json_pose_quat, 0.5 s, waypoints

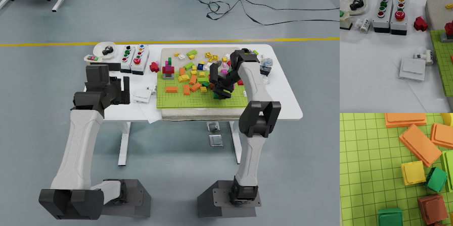R 478 -223 78, 15 42 -90, 99 -11 12, 61. L 337 248 222, 76 -1 -65, -2 -100 -1, 74. Camera -86 37 802, 52 0 -85, 1 -100 0
{"right": {"position": [0.478, -0.223, 0.078], "rotation": [0.104, -0.716, -0.660, -0.203], "gripper": 0.061}, "left": {"position": [0.337, 0.248, 0.222], "rotation": [0.001, 0.909, -0.009, 0.417], "gripper": 0.074}}

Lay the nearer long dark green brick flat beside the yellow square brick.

{"right": {"position": [0.477, -0.223, 0.076], "rotation": [0.105, -0.719, -0.659, -0.196], "gripper": 0.001}, "left": {"rotation": [0.001, 0.909, -0.009, 0.416]}}
